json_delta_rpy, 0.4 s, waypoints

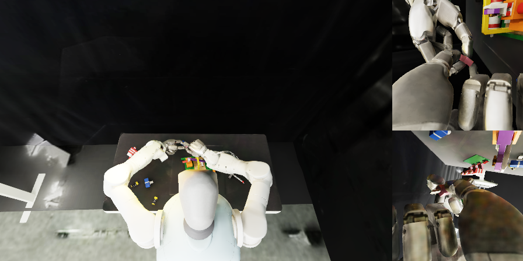R 531 71 178, 40 66 -64, -66 -28 -70, 7, tips -32 -88 196, -29 -100 196, -18 -76 102, 2 -77 94, 20 -85 82. L 531 76 179, -20 -93 -30, 71 7 -70, 27, tips -46 82 195, -45 116 196, -20 77 100, 0 79 94, 18 86 83. Camera -91 25 1366, 54 -2 -84, -2 -100 1

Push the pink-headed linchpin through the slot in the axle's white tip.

{"right": {"position": {"x": 0.0, "y": 0.0, "z": 0.1}, "rotation": {"roll": 0.0, "pitch": 0.0, "yaw": 0.1}, "grip": 0.00, "ring": {"ring_x": -0.1, "ring_y": -0.1, "ring_z": -0.1}}, "left": {"position": {"x": 0.1, "y": -1.7, "z": -0.6}, "rotation": {"roll": 0.0, "pitch": 0.1, "yaw": -0.1}, "grip": 0.27, "thumb": {"thumb_x": 0.3, "thumb_y": 0.6, "thumb_z": -0.2}, "index": {"index_x": 0.3, "index_y": -0.9, "index_z": -0.3}, "middle": {"middle_x": -0.1, "middle_y": 0.1, "middle_z": -0.1}, "ring": {"ring_x": 0.0, "ring_y": 0.1, "ring_z": -0.1}}}
